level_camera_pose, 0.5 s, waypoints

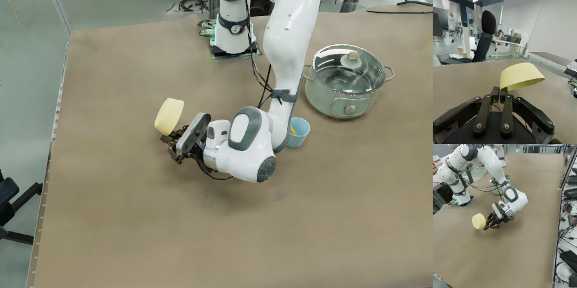R -144 885 642, -73 40 55, 52 -19 83, 2. Camera 989, 0 82 57, 100 0 0
R464721410427540555552481583002

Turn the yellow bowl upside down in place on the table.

R457725405423535553563537568000
